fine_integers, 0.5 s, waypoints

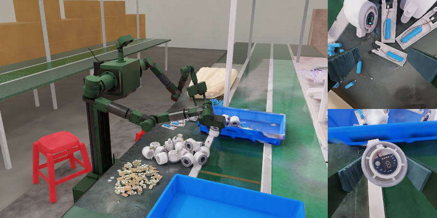R 682 -104 84, 7 61 -79, 99 -11 0, 64. L 475 402 77, 29 0 -96, -64 -74 -20, 86. Camera 943 -1738 814, -32 88 -34, 94 34 0
68174,-10431,8362,-19531,-17459,-6776,6374,47472,40233,7731,-28073,10744,-4178,8588

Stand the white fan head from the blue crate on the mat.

72356,-16814,15436,-21852,-17208,-10348,2254,47482,40221,7734,-28074,10747,-4190,8588
